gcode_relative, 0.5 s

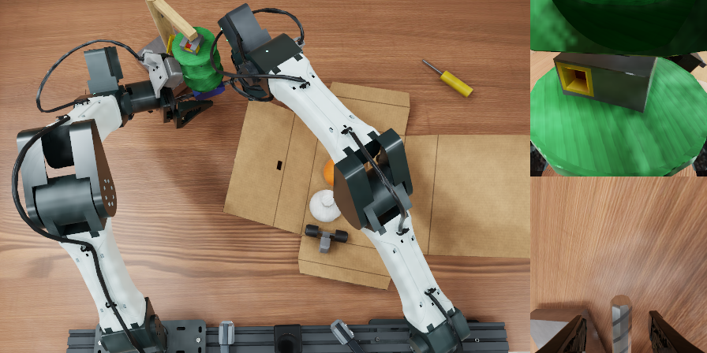R 520 65 76, 47 17 -86, -81 -31 -50, 41. L 481 167 98, 33 -91 -26, -94 -34 -1, 78. Camera 20 2 890, 32 4 -95, -1 -100 -5

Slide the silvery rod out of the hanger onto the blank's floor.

T1 G91 G1 X0.0 Y0.2 Z-0.3 A-0.3 B-0.4 C0.5 S39.7
T2 G91 G1 X-1.7 Y-0.2 Z0.3 A-0.3 B0.3 C-0.1 S78.5
